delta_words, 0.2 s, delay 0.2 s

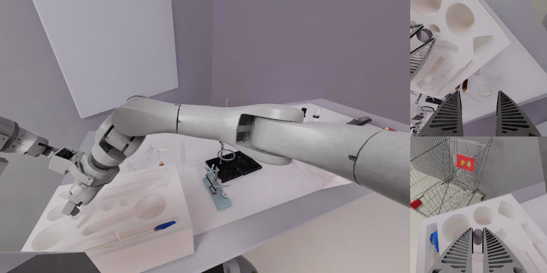R -403 432 323, -65 76 2, 3 0 100, 21. L -452 355 459, 31 79 53, -87 0 50, 80. Base. Camera 636, 0 50 87, 100 0 0

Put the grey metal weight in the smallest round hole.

R left 2 down 6 away 1 tipaway 0 close 6 L right 0 tipaway 0 close 1 B500500500
